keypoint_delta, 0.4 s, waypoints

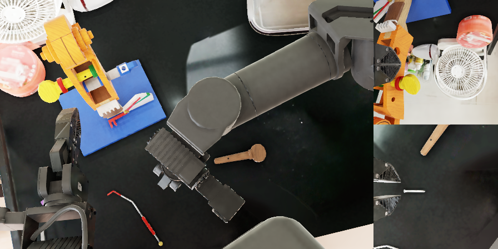R -18 876 58, 0 100 0, -66 0 -75, 22. L -204 715 147, -7 34 94, -15 -93 33, 1. Camera 928, 0 98 18, 100 0 0

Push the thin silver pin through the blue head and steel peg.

R502537498498501496504501502 L500500500499496501501504499
